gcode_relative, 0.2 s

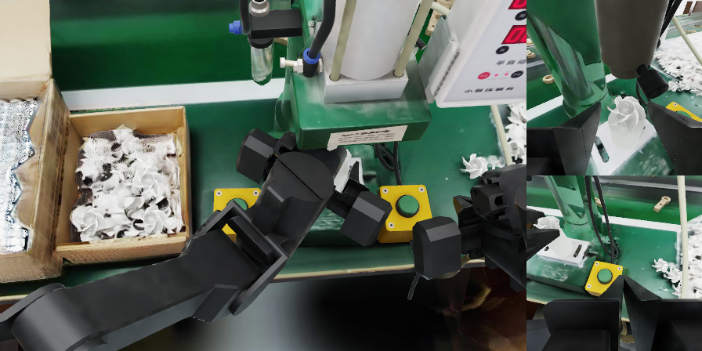R 292 -133 138, 72 22 -66, 30 -95 1, 0. L 353 19 130, 80 -46 -40, -50 -86 -1, 54. Camera 52 99 676, 45 1 -90, 4 -100 1

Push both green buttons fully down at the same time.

T2 G91 G1 X-11.7 Y6.7 Z1.9 A0.1 B0.1 C0.0 S54.3
